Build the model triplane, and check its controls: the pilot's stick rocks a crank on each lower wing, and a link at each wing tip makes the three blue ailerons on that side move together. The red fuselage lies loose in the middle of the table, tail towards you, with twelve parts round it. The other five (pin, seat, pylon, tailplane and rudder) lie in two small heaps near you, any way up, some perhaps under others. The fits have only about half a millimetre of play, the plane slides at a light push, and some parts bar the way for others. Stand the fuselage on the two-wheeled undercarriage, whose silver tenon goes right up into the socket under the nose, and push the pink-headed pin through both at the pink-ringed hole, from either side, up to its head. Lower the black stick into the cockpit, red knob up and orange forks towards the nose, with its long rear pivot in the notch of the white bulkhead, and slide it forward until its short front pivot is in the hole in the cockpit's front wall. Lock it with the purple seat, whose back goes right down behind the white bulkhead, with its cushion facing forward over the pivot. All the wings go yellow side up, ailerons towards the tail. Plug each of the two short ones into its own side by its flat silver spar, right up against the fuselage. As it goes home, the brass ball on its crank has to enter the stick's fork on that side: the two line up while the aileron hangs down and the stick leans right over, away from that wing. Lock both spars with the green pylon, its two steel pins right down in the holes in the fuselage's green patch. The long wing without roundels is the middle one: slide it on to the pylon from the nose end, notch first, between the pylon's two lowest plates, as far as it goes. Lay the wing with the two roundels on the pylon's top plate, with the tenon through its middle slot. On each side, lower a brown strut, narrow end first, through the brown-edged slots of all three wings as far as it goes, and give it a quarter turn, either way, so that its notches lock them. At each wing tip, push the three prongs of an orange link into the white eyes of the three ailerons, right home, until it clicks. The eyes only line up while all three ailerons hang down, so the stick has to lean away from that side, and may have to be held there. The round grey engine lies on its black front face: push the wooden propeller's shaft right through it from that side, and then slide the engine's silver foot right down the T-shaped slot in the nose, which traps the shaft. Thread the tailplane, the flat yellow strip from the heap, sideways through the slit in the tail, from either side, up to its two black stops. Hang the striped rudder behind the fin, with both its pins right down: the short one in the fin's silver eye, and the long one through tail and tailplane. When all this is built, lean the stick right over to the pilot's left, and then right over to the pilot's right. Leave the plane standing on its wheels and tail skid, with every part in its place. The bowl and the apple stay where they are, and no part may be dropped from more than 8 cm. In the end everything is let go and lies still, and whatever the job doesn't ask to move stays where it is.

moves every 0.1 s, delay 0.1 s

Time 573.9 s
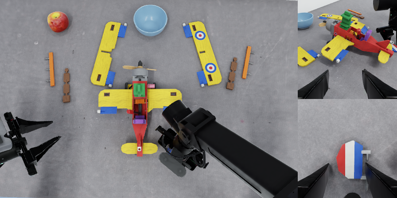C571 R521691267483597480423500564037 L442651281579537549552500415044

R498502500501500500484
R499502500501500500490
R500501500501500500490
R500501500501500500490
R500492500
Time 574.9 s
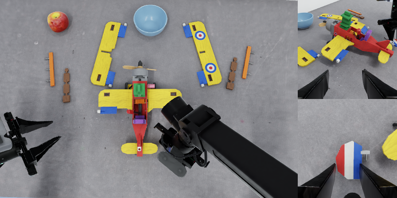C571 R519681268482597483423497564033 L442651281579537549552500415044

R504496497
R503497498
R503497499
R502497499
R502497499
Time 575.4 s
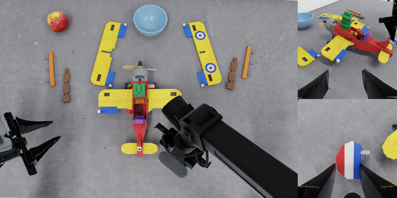C571 R520681267483597481423499564033 L442651281579537549552500415044

R501497500
hold
hold
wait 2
R498489501499501501490 L508492498508504507500
R495478502499501503490 L515485497516508513500
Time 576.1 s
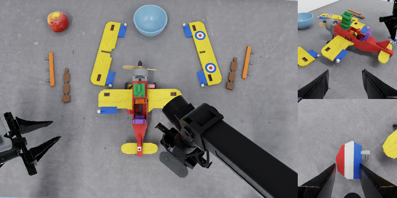C571 R520679268483597481424499565033 L443650280579537548551503414044

R492467503498502506490 L520482497523512519500
R490462502496502507490 L522483498525513521500
R488457503495503509490 L525485498526513522474
R486454503495504510490 L526486499527513523474
R483454504494505512490 L528487500528512523485
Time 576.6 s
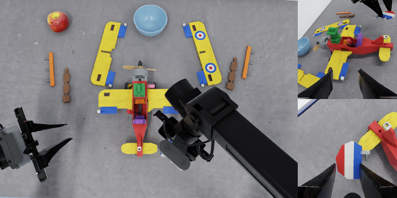C571 R515660272471594481427491568033 L456642278578543545522550416021

R480454506493505513490 L528487501529512523500
R477459508491506515490 L529488501529512523500
R475463508491506516490 L529488502529512523500
R474473510491506517490 L530489502529512523500
R473480511492507517490 L531490503529512522500
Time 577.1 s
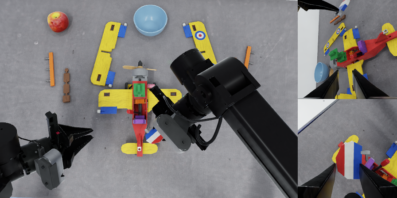C571 R505640277448582477437481576033 L472636276573549547480582447019

R476494511493506515490 L530493504527511520500
R478503511495505513490 L529495504525510519500
R483507509496503510490 L523495504520507515500
R487505507497502508490 L517496505516504511500
R491502504498502506490 L511497505511502507500
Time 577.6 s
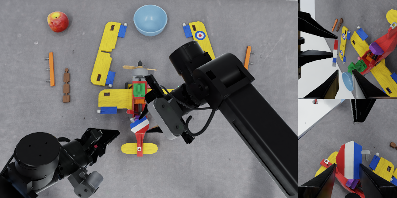C571 R497640281433570476447477582033 L485635276568552552450585482019

R493502503498501504490 L507497504508501504500
R495501502 L504496504506500502500
R496500501 L503496503505500501500
R497500501 L502497503503499501500
R497500501 L501497503
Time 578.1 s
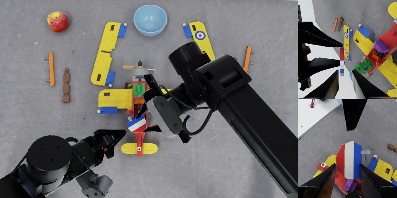C571 R496641282431568476448477583033 L487634276567551553445583489019

R498500501 L500498503
L500498502
L500498502
L500498502
L500498502
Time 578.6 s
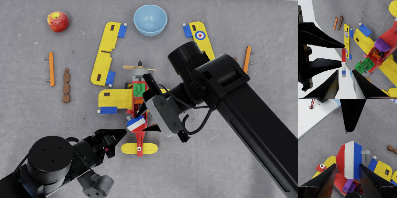C571 R495641282430567475449477583033 L487634276567551555445583490019

hold
hold
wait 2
L504503503
L507506505
L506505504
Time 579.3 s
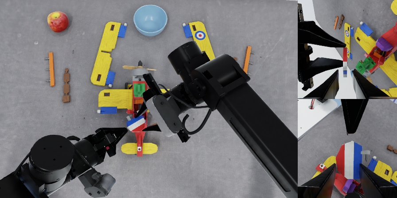C571 R495641282430567475449477583033 L489635278566551555445583490019

L505504504
L505505504
L506505503
L504503502
L503503502
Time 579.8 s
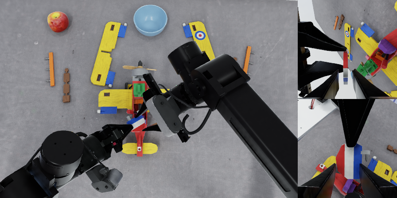C571 R495641282430567475449477583033 L491636279566551555445583490019

L504504503
L504504503
L503503501
hold
L500501500500500499481
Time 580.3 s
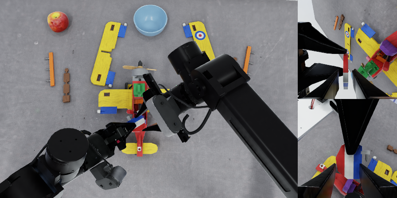C571 R495641282430567475449477583033 L492637281567550555446583490019

L500501500500500499481
L500501499499501499493
L500500499500501499495
L500500499500501499495
L501500499500500500495
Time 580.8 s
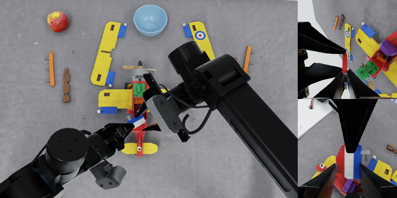C571 R496641282430567476449477583033 L492638281567550555446584490006

hold
hold
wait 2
R500500500500500500514
R500500500500500500510
R500500500500500500505
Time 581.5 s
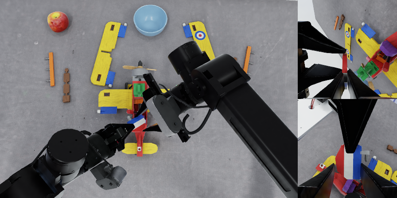C571 R495640282430567475449477583042 L493638280567550555446584490006

hold
R506496502
R512491504
R517486505
R519485506
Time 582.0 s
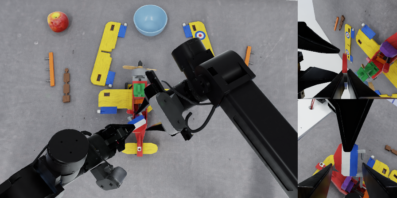C571 R499637284430567476449476583042 L493638280567550555446584490006

R512491502
R506498499
R502501498
hold
hold
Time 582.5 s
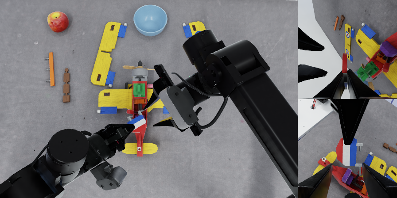C571 R501635284430567476449476582042 L492638280567550555446583489006

R510498502498507501500 L490506493497503508495
R519495504498515503500 L481512486494505517495
R526493506498521505500 L480521476491509526495
R527493506497522506500 L482528471490510531495
R531498505495524507500 L488534470489511533495
R535502504495527508500 L493536471489510533495
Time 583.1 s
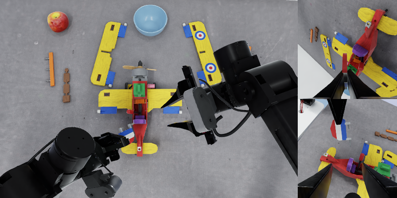C571 R514634285421562494477480595042 L486646272548578541418556488006

R540506501495530510500 L498531475491509528495
R544510500495533512500 L500526479492507524495
R546518497494534514500 L502520483494505518495
R546522495495533516500 L504518485495505515495
R537521495497526514500 L506516487495504513495
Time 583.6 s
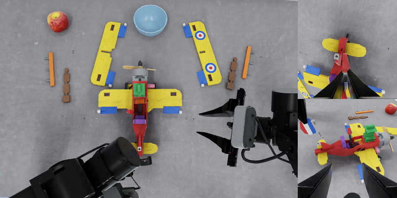C571 R536644281418548531532492595042 L488657263521594527403523494006

R528518496499520511500 L507516488495503513495
R519513498500514507500 L508515488496503512495
R514509499501510505500 L508514489496503511495
R509503501502506503500 L508512492497502510495
R506501501501504502500 L507511494497502509495
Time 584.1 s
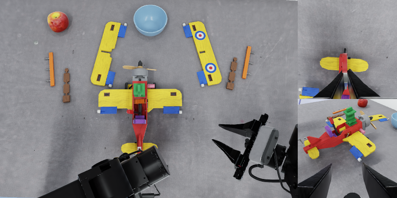C571 R545652279421539548552501585042 L494663259506597522400507498006

R504499502502503501500 L503507499497502506495
R502498502 L499503503498501504495
R501497502 L497501503498501503495
R501497502 L497502502498501503495
R501498502 L497502500498502502495
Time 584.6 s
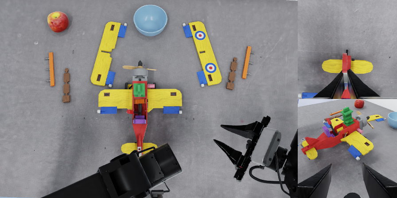C571 R546652279422538549554501584042 L496664261502598520400502497006

R501498502 L497502499
L497502498
L498502497
L498502496
L498502496
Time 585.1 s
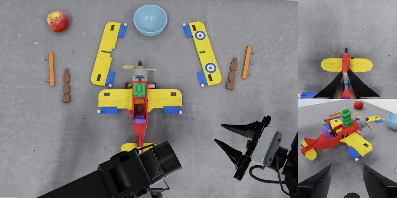C571 R546651279422537550554500584042 L495664262502598520400502498006

L498502497
L498502498
L499501498
hold
hold
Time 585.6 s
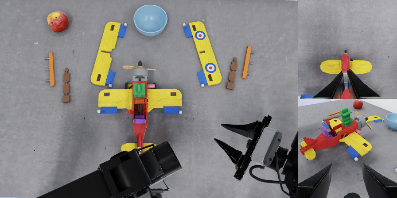C571 R546651279422538550554500584042 L495665261501598519400501499006

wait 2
L500500503
L500499506
L500499506
L500498507501500501495
L501498508
L500498507
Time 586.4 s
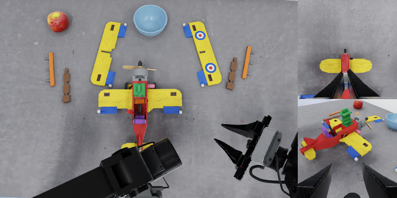C571 R546651279422538550554500584042 L495665263500598518400500500006

L499498505
L499498503
L499498503
L500498502
hold
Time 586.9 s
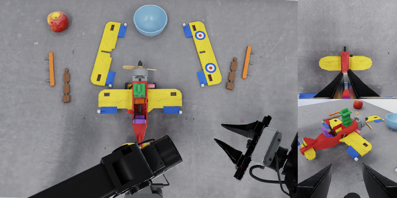C571 R546651279422538550554500584042 L495664264499598519400499499006

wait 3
L500501500
L500502500500500501495
L500502501
L500502501
L500501500
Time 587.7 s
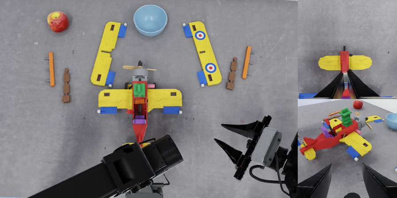C571 R546651279422538550554500584042 L495665264498598519400498499006

L500502500
L500502500
L500503500
L500503501
L500503501
L500502500
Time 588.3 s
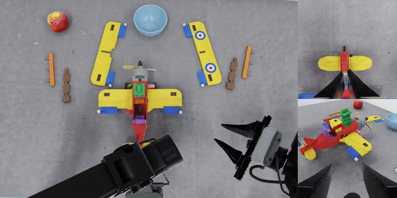C571 R546651279422538550554500584042 L495666264498598519400499499006

hold
hold
hold
hold
hold
hold
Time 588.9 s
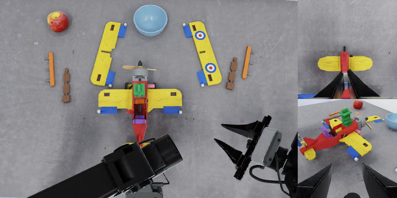C571 R546651279422538550554500584042 L495666264499598519400499499006

L500503500
L499506500499500501495
L499507500
L499508501
L499508500
L499508500
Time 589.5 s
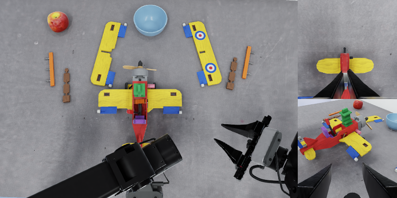C571 R546651279422538550554500584042 L495669265498598519400498499006

L499505500
L499503500
L500501500
L500500500
hold
hold
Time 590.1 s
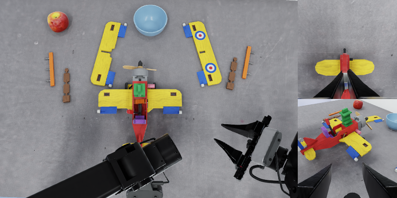C571 R546651279422538550554500584042 L495670265498598519400498499006

hold
hold
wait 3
L500500500500500500514
L500500500500500500514
L500500500500500500510
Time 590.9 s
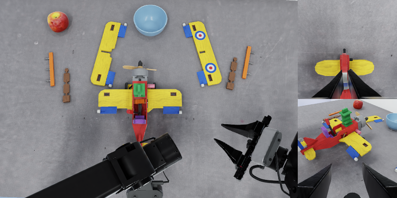C571 R546651279422538550554500584042 L495670265497598518400497499017

hold
L501489499
L501480497
L499471499501494498500
L497467501501490496500
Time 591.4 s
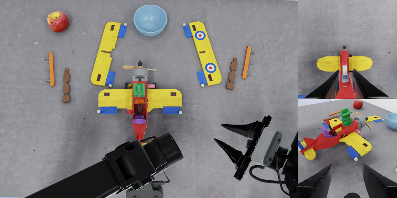C571 R546651279422538550554500584042 L495664265498598519400498498018

L494464510502479492540
L491462517503471489540
L489463522503465486538
L489465523503462485520
L490469524503461484508
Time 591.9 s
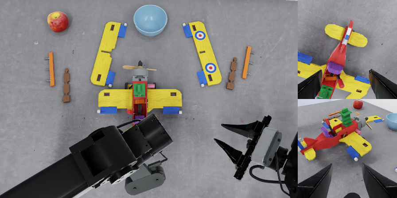C571 R546651279422538550554500584042 L490646273506597525412517456069

L490473524503461483500
L490478526502460482500
L491480527503460480500
L493485527503461479500
L494487528504461479500
